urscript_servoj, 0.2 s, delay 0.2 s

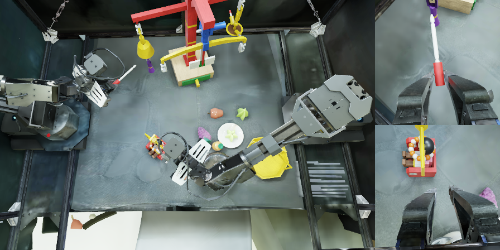R joints 29 29 -2 -46 62 90, -124 25 89, 49 42 -76, 76 -64 13, 17. L joints 2 -40 66 -133 -42 113, 113 252 133, 49 -48 -73, -76 -65 -8, 13. Camera -257 -3 828, 29 0 -96, -2 -100 0
servoj([0.5049, 0.5045, -0.0275, -0.8072, 1.0833, 1.5762]) # right
rq_move(185) # right
servoj([0.0316, -0.7059, 1.1538, -2.3222, -0.7261, 1.9760]) # left
rq_move(202) # left

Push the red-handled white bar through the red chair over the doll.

servoj([0.5499, 0.6402, -0.0837, -0.9408, 0.9938, 1.8122]) # right
rq_move(188) # right
servoj([0.1087, -0.6567, 1.1600, -2.1455, -0.4844, 2.0975]) # left
rq_move(255) # left
